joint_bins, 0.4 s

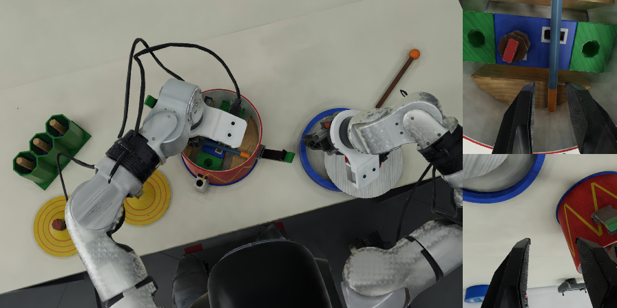R joints -68 -86 44 -12 -33 -70 42, 257 -159 145, 30 29 -91, -36 92 18, 36. L joints -99 36 -85 18 -17 20 -78, 309 33 103, -5 -8 -100, -85 52 1, 24. Camera 86 30 932, 21 -5 -98, -24 -97 0

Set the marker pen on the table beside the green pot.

128 128 128 128 128 128 128 112 127 126 112 131 118 122 142 75
